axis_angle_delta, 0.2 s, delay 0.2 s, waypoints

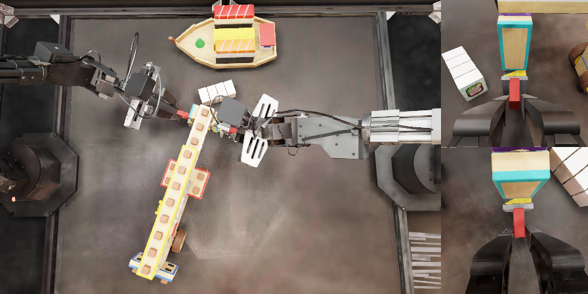R 92 -23 51, 17 47 -86, 94 -34 0, 11. L 141 116 51, -29 -82 -50, -94 33 0, 11. Camera -29 15 697, 13 0 -99, -1 -100 0

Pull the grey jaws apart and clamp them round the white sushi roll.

right position: -0.2 -0.2 0.8; rotation: -0.44 0.30 -0.85 0.6; gripper: 0.5
left position: 0.1 0.2 0.8; rotation: -0.89 0.24 -0.40 0.8; gripper: 0.5
